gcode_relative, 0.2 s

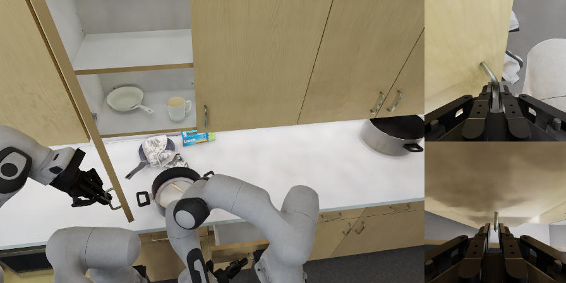R 90 -194 -117, 45 -89 -5, 5 -4 100, 13. L 123 272 447, -12 -63 -77, -98 18 0, 8. Camera -373 10 1149, 70 -9 -71, -13 -99 0

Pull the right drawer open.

T1 G91 G1 X4.6 Y19.9 Z41.2 A3.4 B8.2 C-4.5 S0.0
T2 G91 G1 X0.0 Y0.0 Z0.0 A0.0 B0.1 C0.1 S0.1
